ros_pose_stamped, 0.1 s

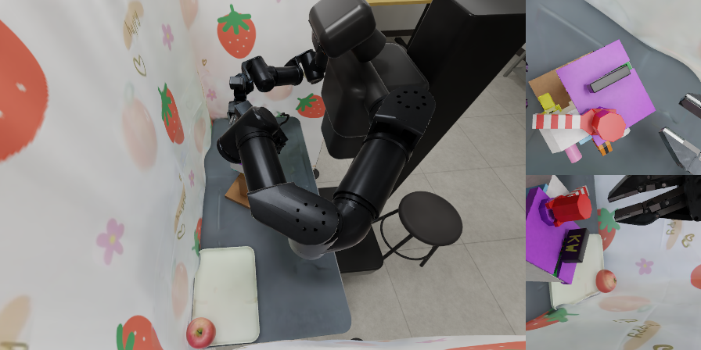R 352 -74 282, 14 93 -35, 99 -15 -2, 34. L 302 85 314, 19 -27 -94, -88 -48 -4, 20. Camera 323 575 956, -5 -56 -83, -100 10 0
right_pose: {position: {x: 0.3517, y: -0.0739, z: 0.2819}, orientation: {x: -0.626, y: -0.531, z: -0.429, w: 0.376}}
right_gripper: {position: 0.0339}
left_pose: {position: {x: 0.3023, y: 0.0846, z: 0.3143}, orientation: {x: 0.846, y: -0.507, z: 0.153, w: 0.066}}
left_gripper: {position: 0.0199}

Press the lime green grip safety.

right_pose: {position: {x: 0.3452, y: -0.0740, z: 0.2542}, orientation: {x: -0.661, y: -0.503, z: -0.427, w: 0.358}}
right_gripper: {position: 0.0344}
left_pose: {position: {x: 0.2912, y: 0.0997, z: 0.2963}, orientation: {x: 0.846, y: -0.493, z: 0.184, w: 0.091}}
left_gripper: {position: 0.0195}
